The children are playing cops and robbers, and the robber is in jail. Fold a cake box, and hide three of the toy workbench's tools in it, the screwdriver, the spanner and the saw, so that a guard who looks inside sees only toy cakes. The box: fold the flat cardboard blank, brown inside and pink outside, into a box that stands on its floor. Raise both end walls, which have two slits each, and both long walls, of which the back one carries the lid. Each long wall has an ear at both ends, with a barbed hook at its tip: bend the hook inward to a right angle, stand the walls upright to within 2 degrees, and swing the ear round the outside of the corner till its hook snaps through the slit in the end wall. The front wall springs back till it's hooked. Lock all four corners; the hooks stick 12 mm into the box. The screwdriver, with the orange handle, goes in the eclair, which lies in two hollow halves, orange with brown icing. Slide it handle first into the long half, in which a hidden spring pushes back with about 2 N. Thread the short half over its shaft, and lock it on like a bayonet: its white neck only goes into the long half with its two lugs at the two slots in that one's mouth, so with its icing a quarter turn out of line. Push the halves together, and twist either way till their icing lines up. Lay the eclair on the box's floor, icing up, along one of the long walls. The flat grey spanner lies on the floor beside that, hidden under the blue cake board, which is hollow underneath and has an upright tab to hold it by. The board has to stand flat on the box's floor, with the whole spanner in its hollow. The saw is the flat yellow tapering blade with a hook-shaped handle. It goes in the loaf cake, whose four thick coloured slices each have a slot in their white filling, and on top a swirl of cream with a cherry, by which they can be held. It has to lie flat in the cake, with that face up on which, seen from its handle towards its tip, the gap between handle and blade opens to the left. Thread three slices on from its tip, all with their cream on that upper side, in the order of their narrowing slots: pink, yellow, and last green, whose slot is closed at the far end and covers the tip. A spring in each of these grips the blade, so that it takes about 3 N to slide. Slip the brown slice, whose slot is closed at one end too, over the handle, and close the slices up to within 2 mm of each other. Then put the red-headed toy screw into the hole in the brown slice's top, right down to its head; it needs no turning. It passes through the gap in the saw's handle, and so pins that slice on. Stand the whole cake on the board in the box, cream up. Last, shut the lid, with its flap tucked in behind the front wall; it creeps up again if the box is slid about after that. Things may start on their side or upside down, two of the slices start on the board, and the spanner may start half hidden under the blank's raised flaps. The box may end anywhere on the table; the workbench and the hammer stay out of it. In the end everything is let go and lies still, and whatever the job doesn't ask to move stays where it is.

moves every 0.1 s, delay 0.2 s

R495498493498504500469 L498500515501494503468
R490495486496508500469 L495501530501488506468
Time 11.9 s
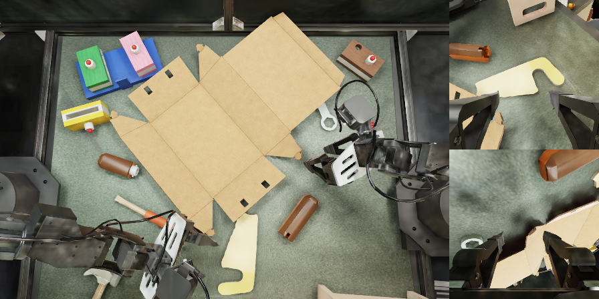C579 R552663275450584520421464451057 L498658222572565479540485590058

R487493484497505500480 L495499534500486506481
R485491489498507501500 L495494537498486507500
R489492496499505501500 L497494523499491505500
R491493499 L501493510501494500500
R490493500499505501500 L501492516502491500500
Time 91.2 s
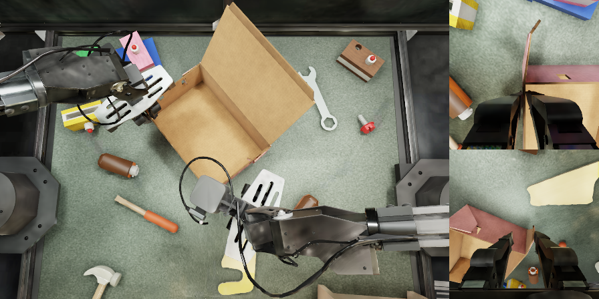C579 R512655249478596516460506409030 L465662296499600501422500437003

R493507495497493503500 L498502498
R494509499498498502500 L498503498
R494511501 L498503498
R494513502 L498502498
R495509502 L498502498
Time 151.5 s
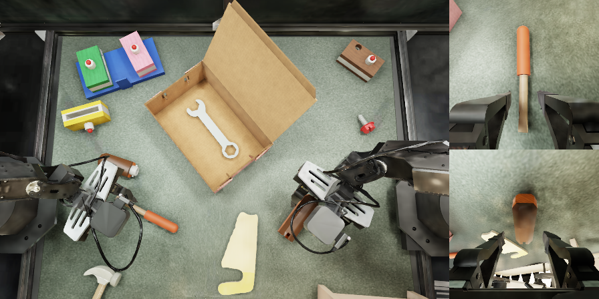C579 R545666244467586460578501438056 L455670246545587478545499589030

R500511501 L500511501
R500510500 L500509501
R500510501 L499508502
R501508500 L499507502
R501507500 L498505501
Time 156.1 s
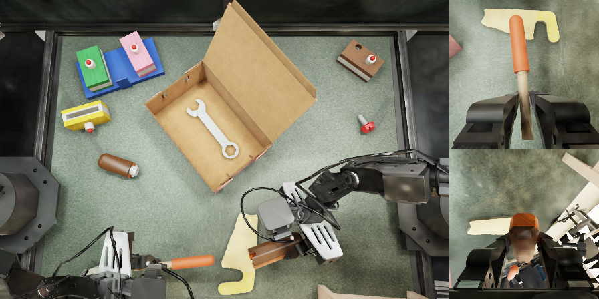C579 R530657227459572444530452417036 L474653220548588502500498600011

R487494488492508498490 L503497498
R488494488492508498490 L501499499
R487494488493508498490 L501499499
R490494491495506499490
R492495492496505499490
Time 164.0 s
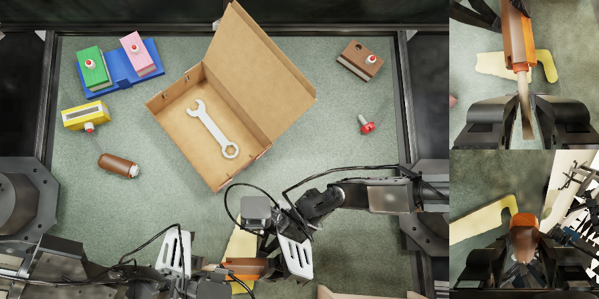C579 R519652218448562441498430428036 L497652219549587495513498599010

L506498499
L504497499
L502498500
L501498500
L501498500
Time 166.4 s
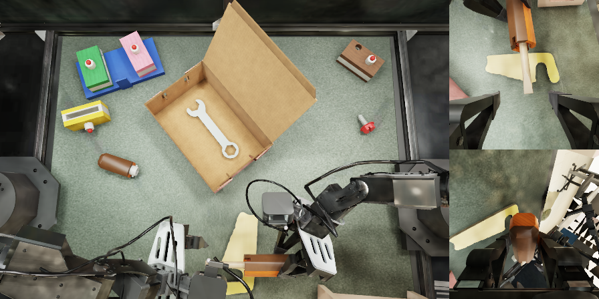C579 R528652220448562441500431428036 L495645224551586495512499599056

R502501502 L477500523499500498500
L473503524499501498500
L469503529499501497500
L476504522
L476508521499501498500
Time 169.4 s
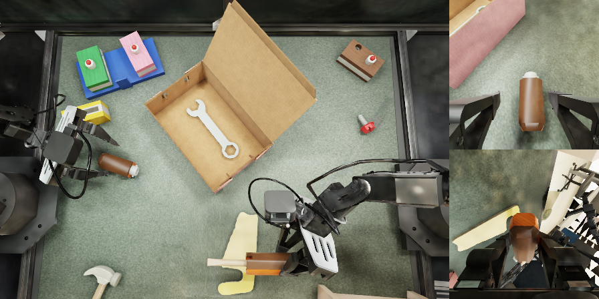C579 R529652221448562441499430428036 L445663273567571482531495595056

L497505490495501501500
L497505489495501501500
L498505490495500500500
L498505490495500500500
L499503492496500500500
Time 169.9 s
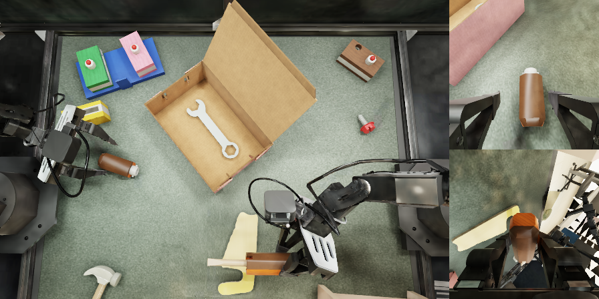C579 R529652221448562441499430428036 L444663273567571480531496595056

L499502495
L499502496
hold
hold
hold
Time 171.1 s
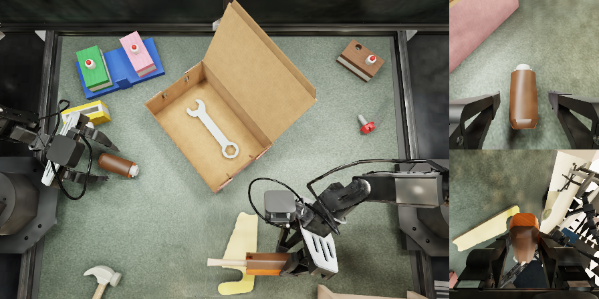C579 R529652221448562441499430428036 L444668270567570477532500595056

L499508500
L499508500
L499509500
L499509500
L500505500
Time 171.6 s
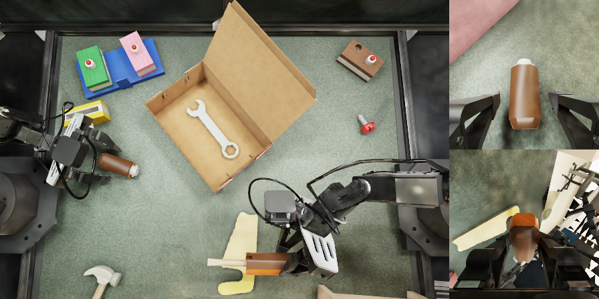C579 R529652221448562441499430428036 L444672270567570477532500595056

L499502499
hold
hold
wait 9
L500500500500500500460
L500500500500500500460
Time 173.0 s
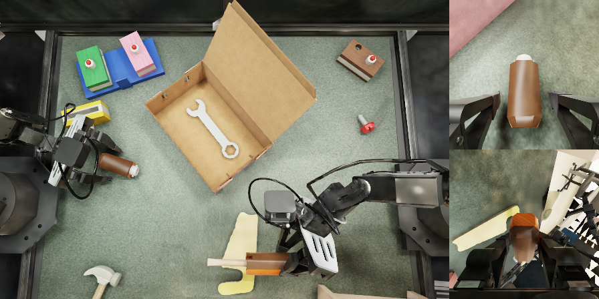C579 R529652221448562441499430428036 L444673270567570477532500595056

L500500500500500500460
L500500500500500500465
L501500500500500500465
L501500500500500500465
hold
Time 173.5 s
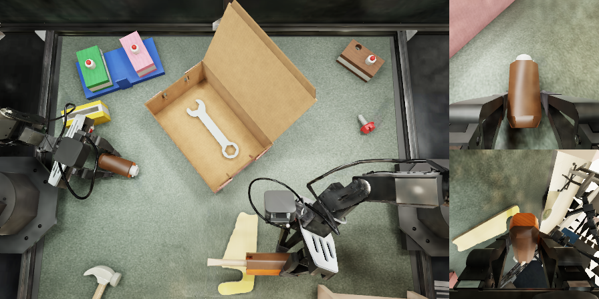C579 R529652221448562441499430428036 L444673271567571478531500595036

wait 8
R485500496499500500490 L500493499
R471500492 L500486499
R465500489498500500490 L500482499
R477500490 L500473497
R488500494 L499464495501501500490
R495500497 L499460495
R496499498 L499460489502503501490
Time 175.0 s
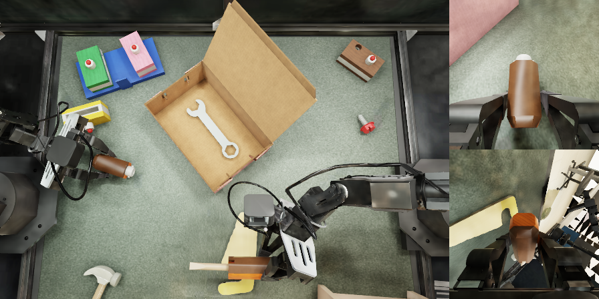C579 R520652219448561440498429429036 L442665268567571478529503596036

R497500497 L498461485501504502490
R497500497 L498463482501504502490
R498500498 L505475476504502502490
R499500498 L512486471508501502490
L515493469509501502490
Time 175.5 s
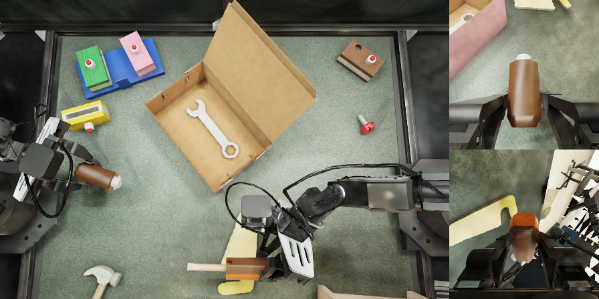C579 R519652218448561440498429429036 L441652261564573476531504595036

L517498471513499500490
L514499483511499498490
L514500488513500497490
L515498492511497496490
L515496490509500495490
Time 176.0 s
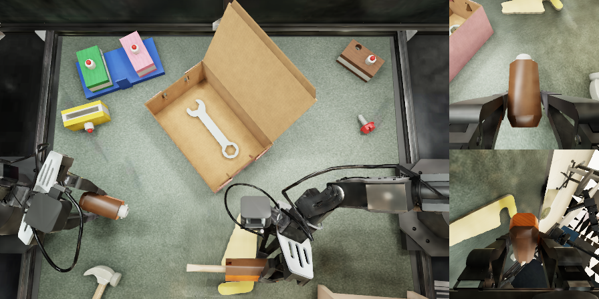C579 R519652218448561440499429430036 L446650249562578488527493596036

L513499491511502497490
L515499492511498496490
L518498485515500495490
L520494483515502493490
L526492479518501492490
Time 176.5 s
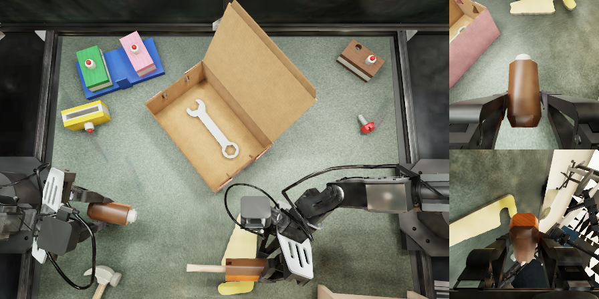C579 R519652218448561440498429430036 L450652244564577500521484596036

L531491474520498491490
L533492468522498491490
L533492466522497491490
L524492477514498493490
L522493480512498494490
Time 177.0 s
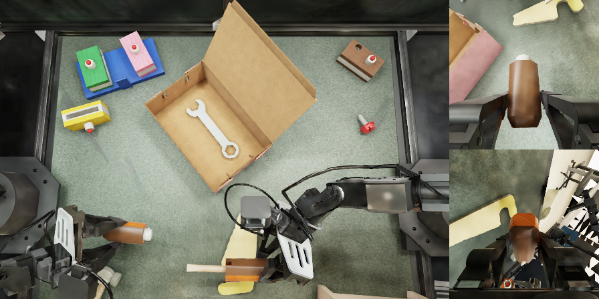C579 R519652218448561440499429430036 L458653234568570522514457589036

L522494480511496494490
L521494478511496493490
L515494483507498495490
L514493486506499495490
L514493487505498495490
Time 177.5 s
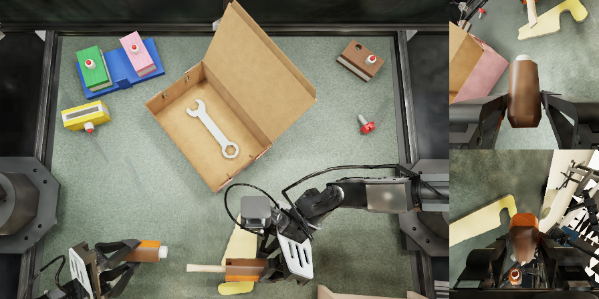C579 R519652218448561440498429430036 L466653226570559540507439579036

L513494486505498495490
L512494487503499496490
L512493488503499496490
L511494488502499496490
L510494488503499496490
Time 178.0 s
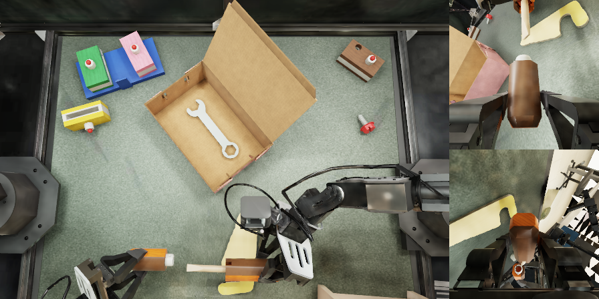C579 R519652218448561440498429430036 L469653223570554546504432573036

L510494489503499496490
L509493491501499496490
L507493494500500497490
L506493495499500497490
L506494495499500497490
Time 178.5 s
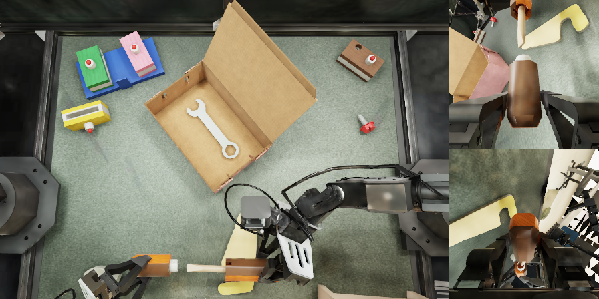C579 R519652218448561440498429430036 L470653221570551550501429570036

L506493495499501497490
L505494495498501497490
L504494496
L503495497
L502496498
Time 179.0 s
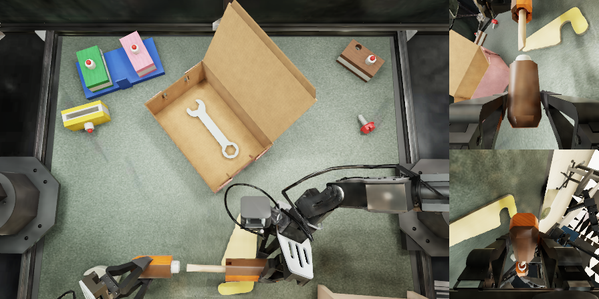C579 R519652218448561440498429430036 L471653220571550550501429570036

L501497499
L501498500
hold
hold
hold
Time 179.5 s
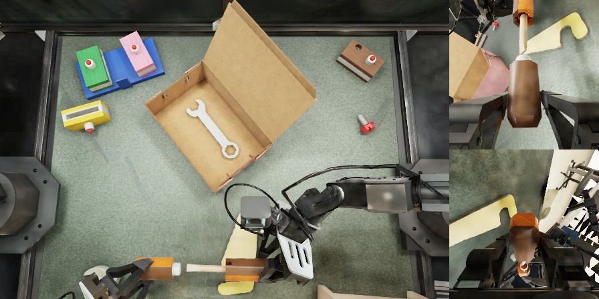C579 R519652218448561440498429430036 L472652220572549549500429571036

hold
L503500502500500502490
L506500505500501503490
L508500505
L508500504
L507501503
L508501502
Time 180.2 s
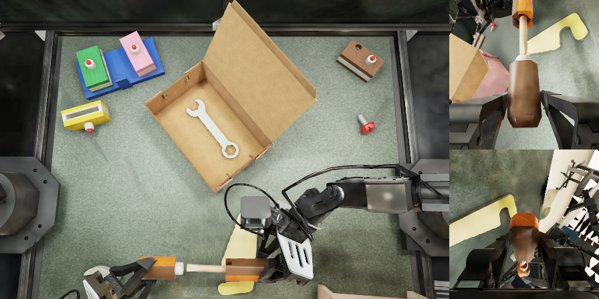C579 R519652218448561440498429430036 L474652220571551548502430572036

L507500504
L506501505
L505502506
L505501505
L505501504
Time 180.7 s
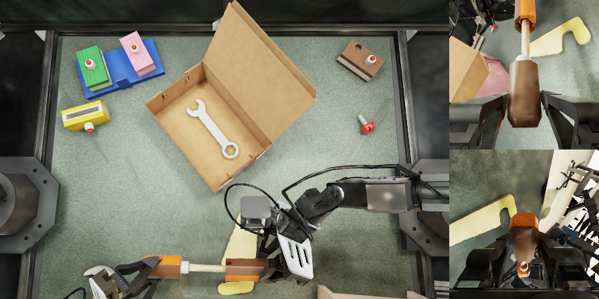C579 R519652218448561440498429430036 L476651221572551548502430572036

L505501502
L506501500
L506502499
L507503498
L507504497502501502490
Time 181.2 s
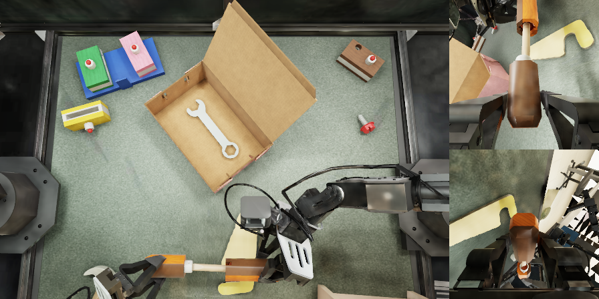C579 R519652218448561440498429430036 L478650221572551547501431572036

L505503498
L503504501
L502504501
L501504502
L501503501
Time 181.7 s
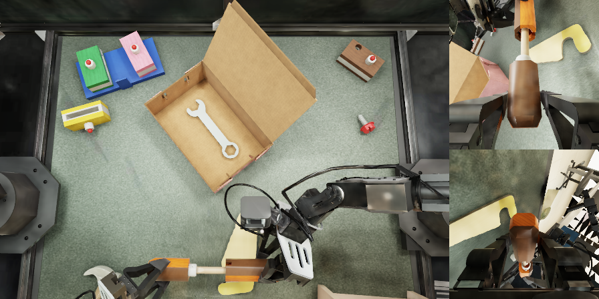C579 R519652218448561440499429430036 L480650220572551547502431572036

L501504501
L501503502
L500502501
hold
hold
L506500502
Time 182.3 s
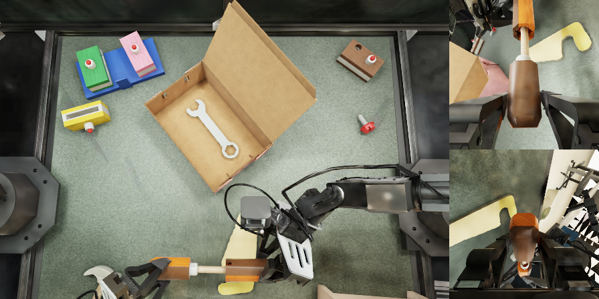C579 R519652218448561440499429430036 L480651220572551547503430571036

L513500504500498500490
L516501504
L517501502
L511500500
L509500499
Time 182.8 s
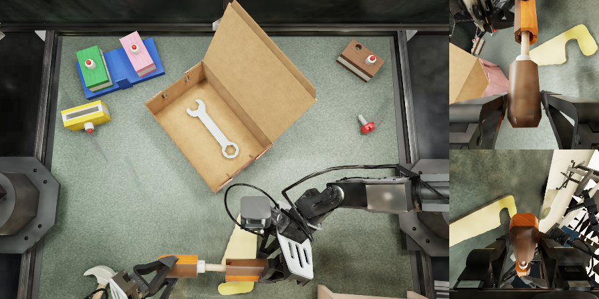C579 R519652218448561440499429430036 L485651221571551549502429571036

L509500499
L510499500
L506500500
L506500499
L507500497500501500490
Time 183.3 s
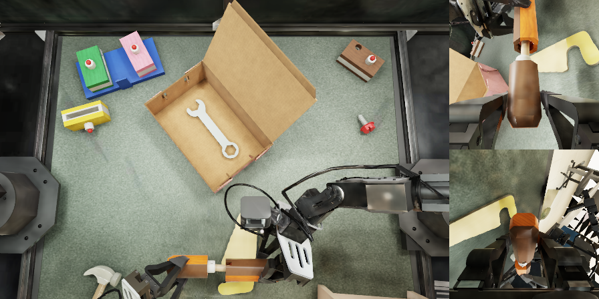C579 R519652218448561440499429430036 L488651221571551549502429571036

L507500497
L507500497
L504499498
L502499499
hold
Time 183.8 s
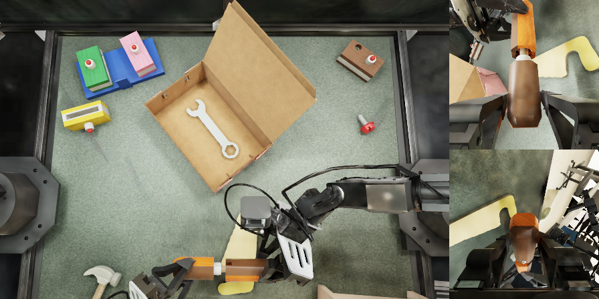C579 R519652218448561440499429430036 L491652220571551548503429571036

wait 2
L502499501
L504500501
L505499502
L505499501
L506500501
L507500502
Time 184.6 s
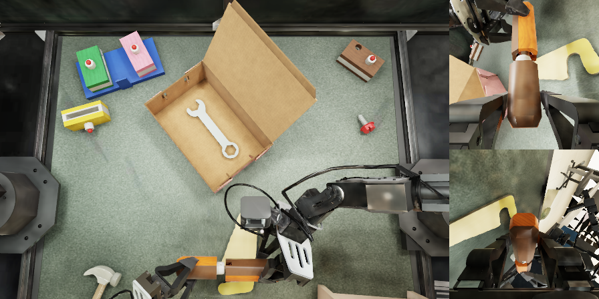C579 R519652218448561440499429430036 L492651220571551548503429571036

L508499501
L508499499
L507500499
L504500499
L502499499
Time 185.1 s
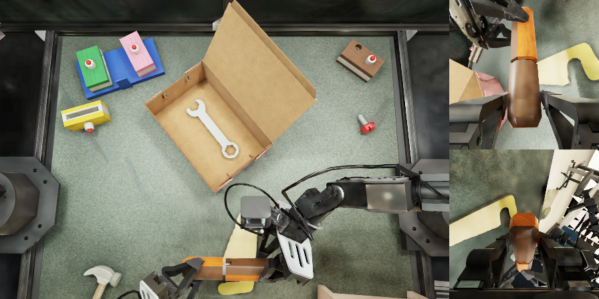C579 R519652218448561440499429429036 L495652220571551548503429571036

hold
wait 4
R498499500 L505499505500499499490
R497498500500501501490 L509498510500498499490
R499499494508499501490 L508499510492497499490
R501498487515497501490 L508499512485497499490
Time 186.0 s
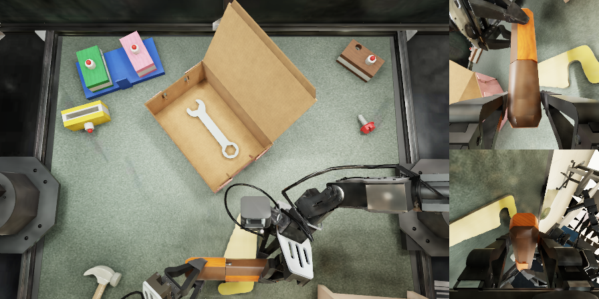C579 R519652218448561440498429430036 L496652220571551548503429571036

R500495488513497502490 L507495511487497498490
R497491492514497504490 L504492513485496498490
R496491494517497504490 L503494516482495498490
R495491494521497505490 L503494517478495498490
R495490493523497505490 L502494517477494498490
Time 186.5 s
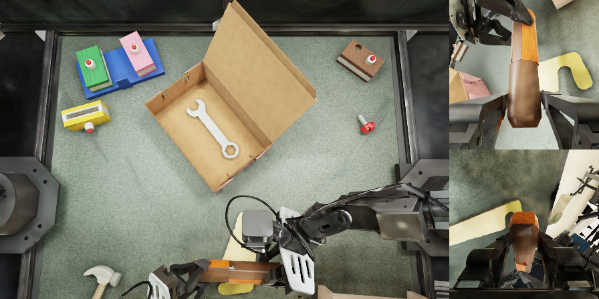C579 R521654217450573453496444417036 L498653219571561536505445583036

R495490493523496505490 L502494518477494498490
R494489492524494506490 L502495519477493498490
R494490493524494506490 L502495519476493499490
R494489493524494506490 L502495519477493499490
R493489495519494505490 L501495515481494499490
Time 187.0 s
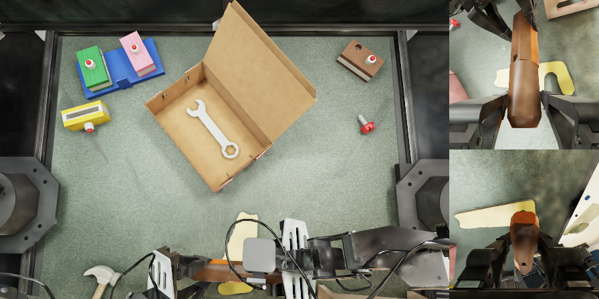C579 R521655217451584476495470405036 L498653218571569517505471596036

R492491497514495505490 L500497513487494500490
R491492499509497504490 L499497510490496500490
R490492499508498504490 L499498507492497500490
R490492501507499504490 L498498504492498500490
R490492503507499504490 L498498502492499500490
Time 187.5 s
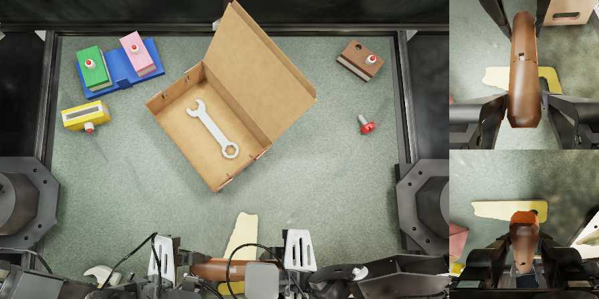C579 R521654219450587496496493400036 L498652219570571502503494600036

R489491503505500504490 L498498502494499500490
R490492502503500504490 L498499502496499500490
R489492500501499504490 L498498501
R490493501501500503490 L497499502
R490492500500500504490 L498498501
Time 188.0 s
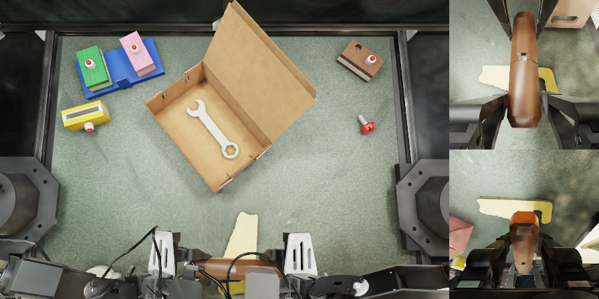C579 R521654220450587501497499400036 L498652219570571499502500600036

R490492500500500504490 L498498501
R491492500500499503490 L499499501
R492493500
R493494500
R493495500
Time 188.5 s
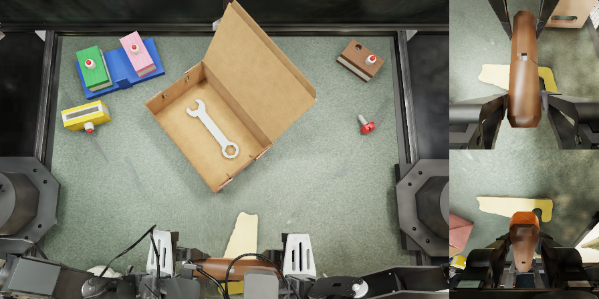C579 R520653220449586502497500400036 L497652219570571498502501600036

R493495501
R493494500 L500499501
R493494501
R493494501 L500499502
R494495501 L500499502
R493494500 L500499502
R493494500
R494495501 L501499502
R494495501 L501499502500500499523
R493494500 L501499502500500499523
R494495501 L500499502500500500519
hold
R503502499 L498501498
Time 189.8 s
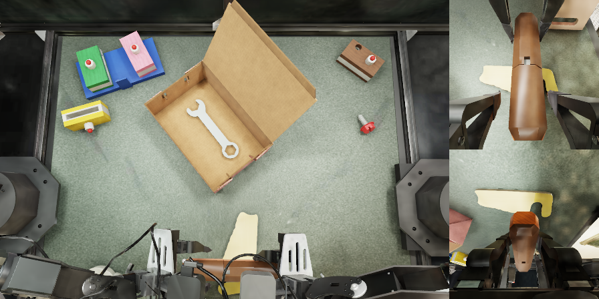C579 R517651220447585501497499400036 L498651220571571498501501600057

R503502499 L499501498
R503502499 L499501498
R503502500 L499500498
R502501500 L499500497
R502502500 L491493497
R502501500 L483485496
R501501500 L481474498
R501502501 L482470498
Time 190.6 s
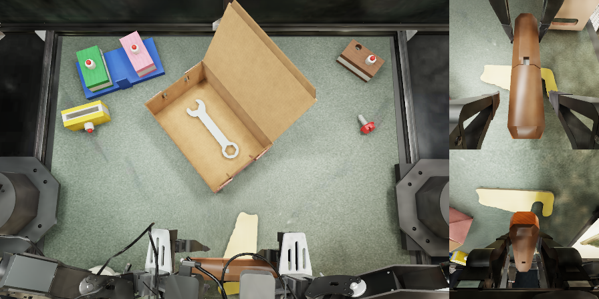C579 R517651220447585501497500400036 L496648220571571498501501600057

R495500516498506501490 L488469499
R491499531496512501490 L494469498
R487498540495515502490 L500468497
R486498543494516502490 L502478496
R486497542494516502490 L502489496
